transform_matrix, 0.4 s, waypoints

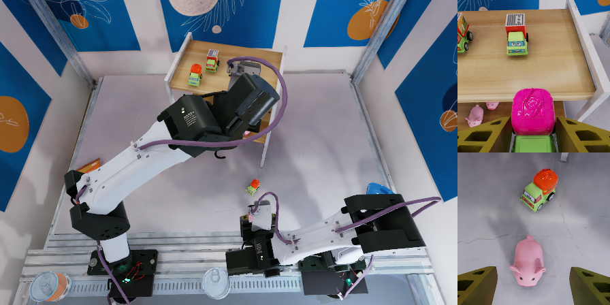R 111 -92 63, 78 5 -62, 7 -100 1, 52. L 289 -48 395, 83 -21 -51, -26 -97 -1, 30. Camera -110 -11 850, 50 0 -87, -2 -100 -1
right matrix: 0.618 0.068 0.783 0.111 0.050 -0.998 0.047 -0.092 0.784 0.010 -0.620 0.063; gripper: 0.052
left matrix: 0.489 -0.255 0.834 0.289 -0.139 -0.967 -0.214 -0.048 0.861 -0.011 -0.509 0.395; gripper: 0.030

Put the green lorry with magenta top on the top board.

right matrix: 0.618 0.066 0.784 0.118 0.046 -0.998 0.048 -0.088 0.785 0.006 -0.619 0.040; gripper: 0.064
left matrix: 0.489 -0.269 0.830 0.313 -0.148 -0.963 -0.225 -0.060 0.860 -0.012 -0.511 0.386; gripper: 0.025
